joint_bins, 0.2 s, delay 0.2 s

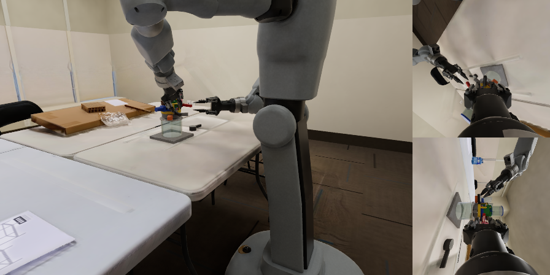R joints -19 32 -82 104 -30 -22 47, 436 -80 146, 75 67 2, -3 1 100, 32. L joints -14 -28 77 -112 59 -26 13, 444 52 150, 24 -63 -74, 41 76 -51, 34. Camera -246 975 371, 49 -82 -29, -86 -51 0

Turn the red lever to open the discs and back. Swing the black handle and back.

128 130 129 127 129 128 127 80 129 126 128 129 129 129 128 85
